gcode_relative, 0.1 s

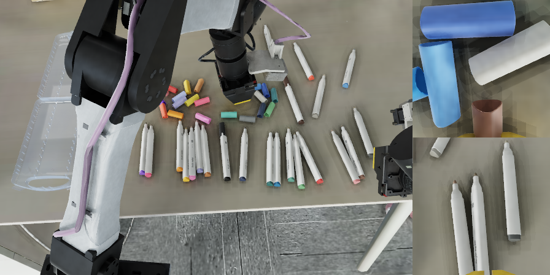R 213 -130 108, 73 12 -67, 16 -99 0, 3. L 396 104 13, 4 -17 -98, -97 -25 0, 10. Camera -79 110 606, 52 8 -85, 8 -100 -4

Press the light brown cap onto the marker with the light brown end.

T1 G91 G1 X21.1 Y4.4 Z-11.6 A0.0 B-0.2 C-0.1 S3.2
T2 G91 G1 X0.1 Y-0.6 Z10.5 A-0.1 B-0.2 C0.0 S0.0
